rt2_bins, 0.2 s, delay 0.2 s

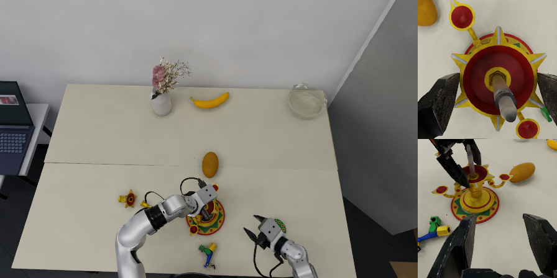R 261 -156 155, 59 69 -43, 76 -65 0, 45. L 327 -1 103, 25 -34 -91, -82 -57 -1, 75. Camera 72 -42 1107, 46 3 -89, 3 -100 -2

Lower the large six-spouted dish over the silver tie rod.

0 128 128 128 128 128 128 114 128 128 127 128 128 128 146
